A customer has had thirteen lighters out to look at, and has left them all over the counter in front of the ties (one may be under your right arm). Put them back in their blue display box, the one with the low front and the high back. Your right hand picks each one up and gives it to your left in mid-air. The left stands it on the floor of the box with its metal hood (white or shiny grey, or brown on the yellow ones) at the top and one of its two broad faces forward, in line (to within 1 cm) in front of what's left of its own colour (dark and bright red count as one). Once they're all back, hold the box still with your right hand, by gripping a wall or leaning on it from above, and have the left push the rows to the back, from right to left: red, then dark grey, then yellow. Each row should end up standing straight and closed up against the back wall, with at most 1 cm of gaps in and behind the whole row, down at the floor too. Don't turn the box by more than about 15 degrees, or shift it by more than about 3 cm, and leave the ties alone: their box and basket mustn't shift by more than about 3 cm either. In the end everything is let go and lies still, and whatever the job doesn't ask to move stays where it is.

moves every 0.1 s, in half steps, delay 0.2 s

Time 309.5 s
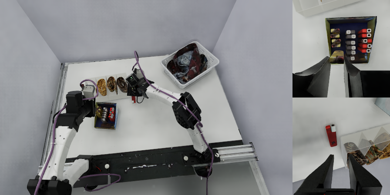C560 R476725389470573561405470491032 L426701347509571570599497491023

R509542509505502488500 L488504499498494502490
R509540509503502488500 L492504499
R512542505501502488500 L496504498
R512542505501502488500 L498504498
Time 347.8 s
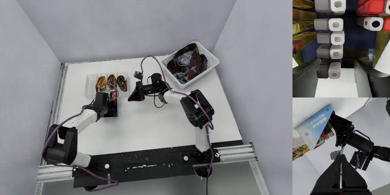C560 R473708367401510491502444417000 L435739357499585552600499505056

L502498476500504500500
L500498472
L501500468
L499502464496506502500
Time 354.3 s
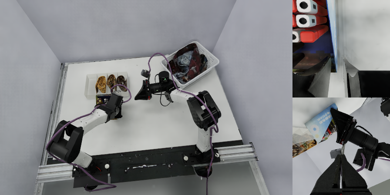C560 R483705368401510491502444417000 L451739356499585553600499505021

L500498504
L500498500
hold
hold
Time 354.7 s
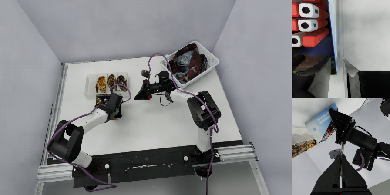C560 R483705368401510491502444417000 L451739357499584554600498505021

L498500500500500500489
L498500498498500500489
L498500500498500500489
hold
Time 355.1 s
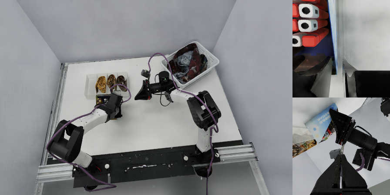C560 R483705368401510491502444417000 L451739357499584554600498505011

hold
hold
hold
hold
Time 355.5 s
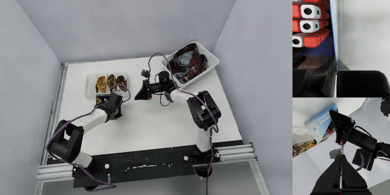C560 R483705368401510491502444417000 L451739357499584554600498505004

L500500498500500500496
hold
hold
hold
hold
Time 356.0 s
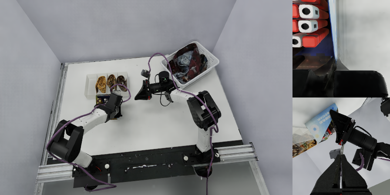C560 R483705368401510491502444417000 L451739357499584554600498505002

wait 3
L498500496
L499500494
L499500490
L499502486
L498502482500502502499
L496502476
L494502473
L497502470500502500499
L497502468
L499502466498504500499
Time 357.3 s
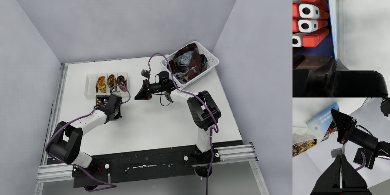C560 R483705368401510491502445417000 L450739355499584554600498504002

L499502466
L501502466
L501502464498504500499
L501502464
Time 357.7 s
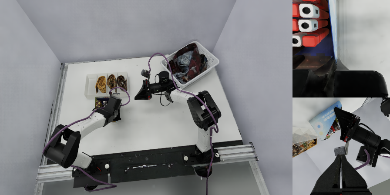C560 R483705368401510491502445417000 L450739351500584554600498503002

L499502464498504500499
L499502464
L499502466498504500499
L499502466
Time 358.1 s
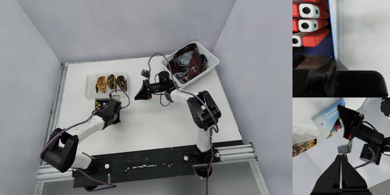C560 R483705368401510491502445417000 L449739347501584554600498501002

L501502470498504500499
L501502470
L500502472
L500502474
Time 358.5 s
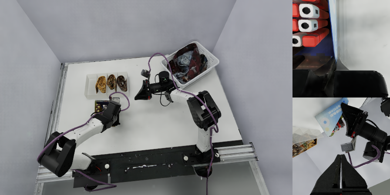C560 R483705368401510491502445417000 L449739344502584554600498499002

L500502478500502500499
L500502480
L499502484
L499500488
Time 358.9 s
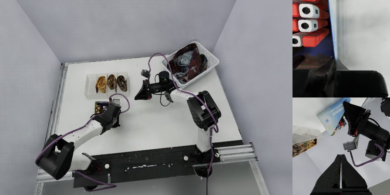C560 R483705368401510491502445417000 L449739342503584554600498498002

L499500490
L499500490
L499502492
L498502496
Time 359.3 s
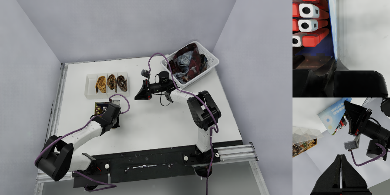C560 R483705368401510491502445417000 L449739341503584554600498497002

L498500498
hold
L500500500498500500519
L500500500498500500519
L500500500500500500517
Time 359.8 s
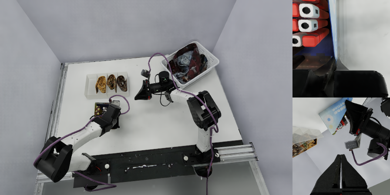C560 R483705368401510491502445417000 L449739340503584554600498497003

L502498504
L503498506
L503498506
L504498504
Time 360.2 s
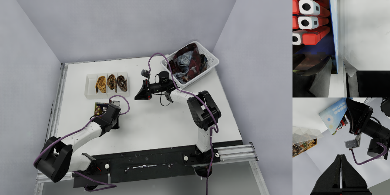C560 R483705368401510491502445417000 L449739340502585553600499497020

L504498504
L502498504
L503490506
L505482506
L508454505
L510426505
L510392501
L506376495
L496382478
L487396465492500505500
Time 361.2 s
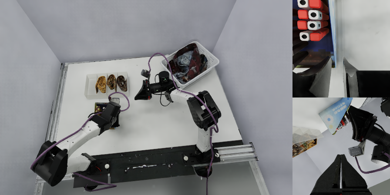C560 R483705368401510491502445417000 L451726341505582557600496497020

L477422482487498507508
L473440508487498507508
L461460555487496507506
L454472593487496507500
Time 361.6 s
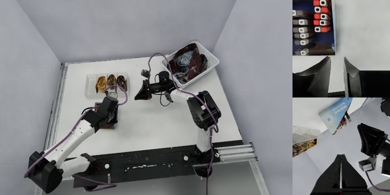C560 R483705368401510491502445417000 L451711341505582557600496497027

L435482629488498505500
L421482650490502501500
L392488662494504500500
L372494668498506498500
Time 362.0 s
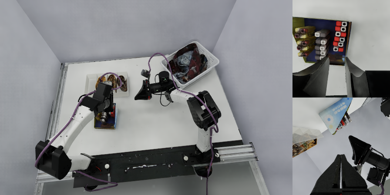C560 R483705368401510491502445417000 L441709359497585552600499508027

L353508652500510498500
L344516643504512498500
L352520616506514499500
L363520599508514499500
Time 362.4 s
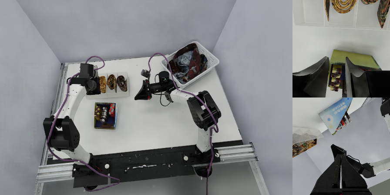C560 R483705368401510491502445417000 L416711383493587549599500515027

L406530572510516499500
L441536555510516499500
L479552538508516499500
L497562532508514499500
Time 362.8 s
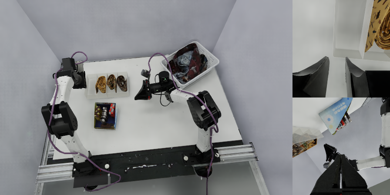C560 R483705368401510491502445417000 L395718393492586550599500517027

L506578523506514499500
L507590515502512498500
L507582515504510498500
L507570517506510499500
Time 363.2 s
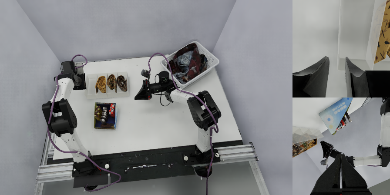C560 R483705368401510491502445417000 L394727395493586551599500514027

L509546517506510499500
L506526519506510499500
L507514517506510499500
L507512511504510498500
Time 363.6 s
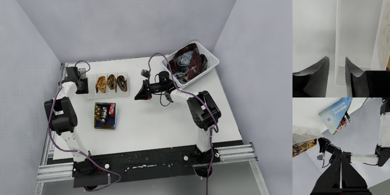C560 R483705368401510491502445417000 L394735395493586551599500514027

L509512507502510496500
L510514505500510496500
L510512505500510496500
L510512505500508496500
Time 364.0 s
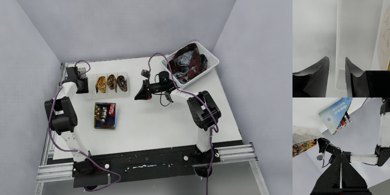C560 R483705368401510491502445417000 L394735396493585553599500514027

L508512503500508498500
L506510500
L504506500
hold
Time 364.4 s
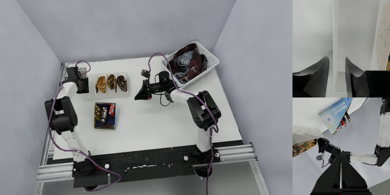C560 R483705368401510491502445417000 L395736397496584553599499510027

hold
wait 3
L498498500500498500493
L496498500500498500493
L492498499500498500485
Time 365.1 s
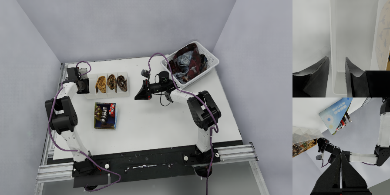C560 R483705368401510491502445417000 L395737397496585553600499509026

L492498499500498500490
L492498499500498500490
L492498499
L492498499500498500490
